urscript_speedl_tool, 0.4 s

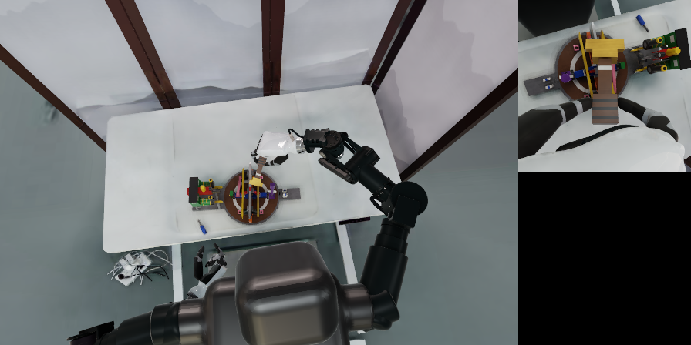R -6 952 397, -29 92 -26, -95 -25 18, 23, tips -30 131 183, -35 171 191, -34 130 137, -57 133 135, -75 133 133. L -186 1097 155, -32 8 94, 85 47 25, 33, tips 49 125 183, 55 174 190, 48 129 136, 70 130 131, 89 132 128. Camera 1244, -1 93 36, 100 2 0

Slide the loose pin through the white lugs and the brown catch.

speedl(in_tool([0.000, 0.000, 0.000, 0.00, 0.00, 0.00]), a=5) # right
rq_move(255) # right
set_thumb([0.000, 0.000, 0.000]) # right
set_index([0.000, 0.000, 0.000]) # right
set_middle([0.000, 0.000, 0.000]) # right
set_ring([0.000, 0.000, 0.000]) # right
set_little([0.000, 0.000, 0.000]) # right
speedl(in_tool([-0.027, 0.002, 0.011, 0.06, -0.54, -0.43]), a=5) # left
rq_move(170) # left
set_thumb([0.000, 0.000, 0.000]) # left
set_index([0.000, 0.000, 0.000]) # left
set_middle([0.000, 0.000, 0.000]) # left
set_ring([0.000, 0.000, 0.000]) # left
set_little([0.000, 0.000, 0.000]) # left
